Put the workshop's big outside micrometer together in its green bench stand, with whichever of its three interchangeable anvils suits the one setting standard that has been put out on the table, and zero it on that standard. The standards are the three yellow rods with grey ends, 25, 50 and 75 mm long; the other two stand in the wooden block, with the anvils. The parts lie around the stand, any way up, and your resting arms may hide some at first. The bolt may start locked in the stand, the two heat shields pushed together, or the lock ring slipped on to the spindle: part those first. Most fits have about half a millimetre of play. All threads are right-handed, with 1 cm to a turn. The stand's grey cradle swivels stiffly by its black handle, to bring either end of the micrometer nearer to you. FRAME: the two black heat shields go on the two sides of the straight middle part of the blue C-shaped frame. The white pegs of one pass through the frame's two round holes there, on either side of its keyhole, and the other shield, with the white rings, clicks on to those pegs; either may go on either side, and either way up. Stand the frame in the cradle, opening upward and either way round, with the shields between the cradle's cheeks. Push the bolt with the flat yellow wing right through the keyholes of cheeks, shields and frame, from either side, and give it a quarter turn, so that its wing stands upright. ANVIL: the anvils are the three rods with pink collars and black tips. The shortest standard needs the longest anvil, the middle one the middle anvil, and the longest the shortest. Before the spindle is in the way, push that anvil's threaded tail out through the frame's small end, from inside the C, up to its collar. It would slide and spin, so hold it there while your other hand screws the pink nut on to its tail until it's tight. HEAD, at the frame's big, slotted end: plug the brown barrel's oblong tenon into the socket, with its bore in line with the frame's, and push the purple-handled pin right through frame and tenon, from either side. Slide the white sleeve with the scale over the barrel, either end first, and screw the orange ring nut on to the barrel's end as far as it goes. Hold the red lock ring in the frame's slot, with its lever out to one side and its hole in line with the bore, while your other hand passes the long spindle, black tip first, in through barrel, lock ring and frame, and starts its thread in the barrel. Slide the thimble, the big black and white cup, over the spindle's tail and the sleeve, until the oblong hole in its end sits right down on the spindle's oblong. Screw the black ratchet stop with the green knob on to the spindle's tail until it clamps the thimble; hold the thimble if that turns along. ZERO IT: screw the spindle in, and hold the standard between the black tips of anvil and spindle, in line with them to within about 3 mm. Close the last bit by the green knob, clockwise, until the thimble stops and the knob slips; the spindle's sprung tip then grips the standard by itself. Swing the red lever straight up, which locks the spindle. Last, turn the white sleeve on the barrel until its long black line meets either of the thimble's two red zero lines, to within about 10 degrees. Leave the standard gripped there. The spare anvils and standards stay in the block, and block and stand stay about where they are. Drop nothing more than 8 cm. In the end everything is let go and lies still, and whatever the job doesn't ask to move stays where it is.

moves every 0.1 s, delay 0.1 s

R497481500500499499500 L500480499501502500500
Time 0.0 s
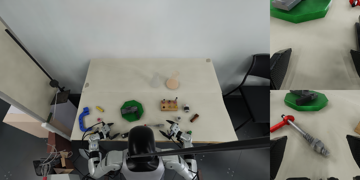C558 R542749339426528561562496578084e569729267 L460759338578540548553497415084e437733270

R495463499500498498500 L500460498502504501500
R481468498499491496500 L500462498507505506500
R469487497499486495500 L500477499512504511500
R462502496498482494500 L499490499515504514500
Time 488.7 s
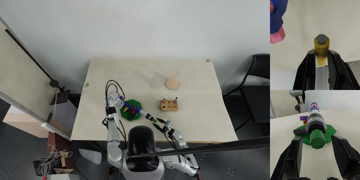C558 R527737344420497560560505580039e572728273 L454732383474592530440509421016e465707328

L526490474530499497490e392465467
L526493473532500496490e389467470
L530493472534501495490e390468473
L533492471536502494490e390468476
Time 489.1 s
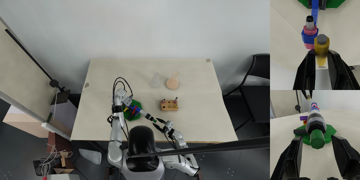C558 R527737344420497560560505580039e572728273 L467727384478592533439513422016e472704328

L522494470536500494490e384469479
L520501469537501494490e382471481
L518506469537502493490e380474483
L508512469536502493490e374476485
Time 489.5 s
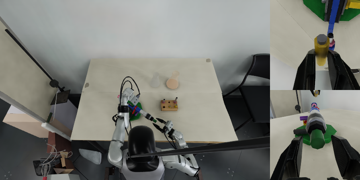C558 R527737344420497560560505580039e572728273 L478724385480591536440518422016e478703328

L506513468536503493490e373475487
L500512467535503493490e369474489
L503514466536504493490e371474490
L506515466536504493490e372474491
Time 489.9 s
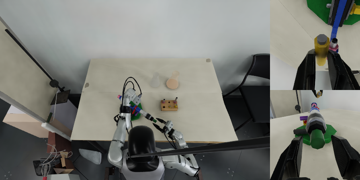C558 R527737344420497560560505580039e572728273 L481726385480590538441519422016e480704327

L504512466536505492490e371472493
L496508466536504492490e366469496
L497508465535506492490e366469496
L498508465535506491490e366469496
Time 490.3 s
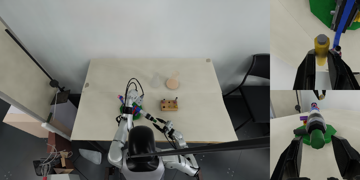C558 R527737344420497560560505580039e572728273 L483727386479590539442520421016e482705326

L498508465535506492490e366469496
L498508465535506491490e366469496
L498508465535506491490e366469496
L498508465535506491490e366469496
L498508465535506491490e366469496
L498508465535506491490e366469496
L498508465534506491490e366469496
L498508465535506492490e366469496
L498508465535506491490e366469496
L498508465535506491490e366469496
L498508465535506492490e366468496
L500500500500500500490
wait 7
L498499500500499500490e500498500
L494496501499495499490e499493501
L489492501497490497490e498485503
L487487500496485495490e497477503
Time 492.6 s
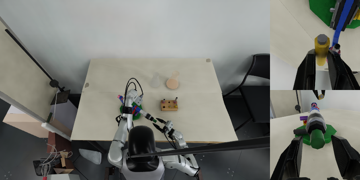C558 R527737344420497560560505580039e572728273 L482727386478590538445520419016e482704327

L489484498495484493490e497472502
L492480496495484492490e496467501
L498475494496486492490e496463498
L506469491498489492490e495462495
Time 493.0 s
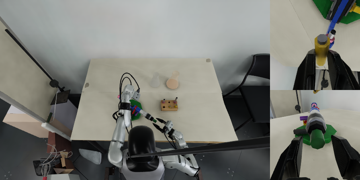C558 R527737344420497560560505580039e572728273 L477719386478593531463521409016e480693327

L513464490500492492490e495461492
L518458489503495492490e492461490
L521455489505499493490e489461488
L523454488508501494490e487465487
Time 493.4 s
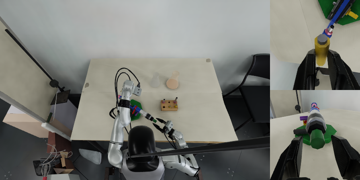C558 R527737344420497560560505580039e572728273 L480705383484593531475527407016e480681325

L522457488509503495490e483468487
L517465489508502496490e478472490
L510481492504502498490e468480497
L507493496501503500490e463493507
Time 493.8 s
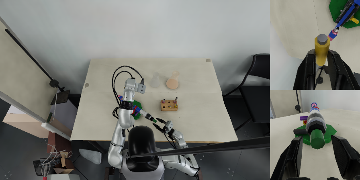C558 R527737344420497560560505580039e572728273 L486690380489590541478538410016e484671318

L507495500502503500490e467504513
L506491502504503500490e474510514
L505488503505502499490e483512513
L502489503504500498490e490513511
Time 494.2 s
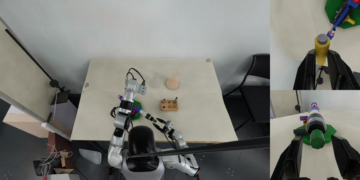C558 R527737344420497560560505580039e572728273 L488691378489591539474535410016e478666317

L500491504504499498490e491512510
L501494502503500498490e492511509
L501497501e492511509
L500498500e492512510
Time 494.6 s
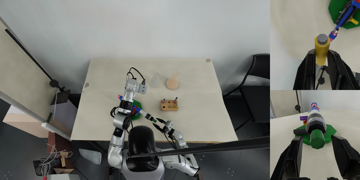C558 R527737344420497560560505580039e572728273 L488689379490590542475538411016e478667318

L500497500e493513510
L499498500e493513510
L499498500e493513510
Le493513510
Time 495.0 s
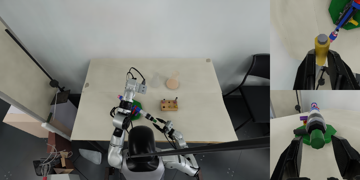C558 R527737344420497560560505580039e572728273 L488689379491590542475539411016e477666318

Le493513510
Le493513510
L497499502501498501490e501502501
L493497504502496499490e500503502
L486495509504493498490e498504504
L479495513505491496490e495507507
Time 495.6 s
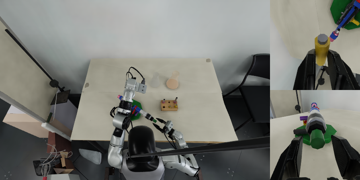C558 R527737344420497560560505580039e572728273 L487688380491589544477541412016e477667318

L474491516507488494490e493509508
L469487517510486493490e492511509
L465483517512485494490e491512509
L462481517514485495490e490514510
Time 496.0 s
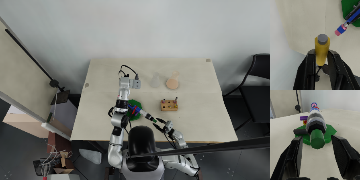C558 R527737344420497560560505580039e572728273 L477684385490585551493550414016e474670320

L466482516515487496490e490520513
L473479513517491497490e489522513
L477478510518493500490e486521511
L485480508518497503490e483522510
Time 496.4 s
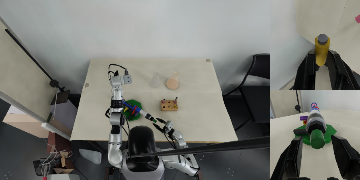C558 R527737344420497560560505580039e572728273 L463678390481575563509566425016e470675324

L498485505516501507490e484521508
L510493503513506510490e485521507
L519503502509510512490e485522506
L527514501505513513490e485521504
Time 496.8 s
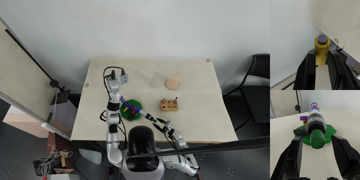C558 R527737344420497560560505580039e572728273 L459673391473559576503579439016e464683327

L533526499500516514490e486521503
L536539496495518514490e485522501
L537550492491519514490e486521500
L535558488488518513490e486520499
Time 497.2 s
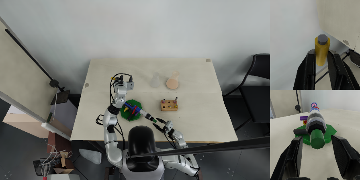C558 R527737344420497560560505580039e572728273 L468682391475554580477577441016e458691327

L531562483485518511490e487518498
L526564480483516510490e488516497
L521561477482514508490e489515497
L516555476483512506490e491513497
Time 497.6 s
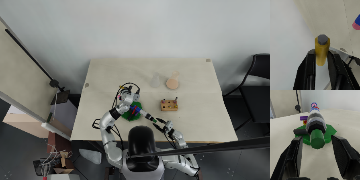C558 R527737344420497560560505580039e572728273 L478703386481563575453561437016e453697326

L511547478485509504490e492511497
L507535482487507502490e494507497
L504523488491504500490e496505498
L501511494494501498490e498503499
